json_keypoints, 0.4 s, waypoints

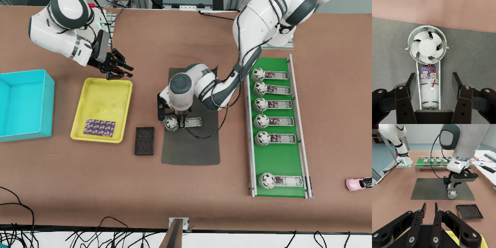R 387 -214 238, 1 75 -66, 100 -2 0, 29. L 531 -1 73, -3 -2 -100, -100 -8 4, 58. Camera 885 23 1039, -32 0 -95, -2 100 1
{"right": {"points": [385.2, -303.7, 317.4, 362.4, -213.5, 237.7, 411.4, -214.4, 237.8]}, "left": {"points": [534.6, 2.3, 192.9, 491.9, -3.8, 74.4, 569.2, 2.4, 71.6]}}

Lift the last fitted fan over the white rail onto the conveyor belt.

{"right": {"points": [385.9, -304.9, 316.7, 362.8, -214.3, 237.5, 412.0, -214.9, 237.7]}, "left": {"points": [537.8, 5.7, 194.0, 498.9, 2.7, 74.0, 576.4, 9.3, 74.0]}}
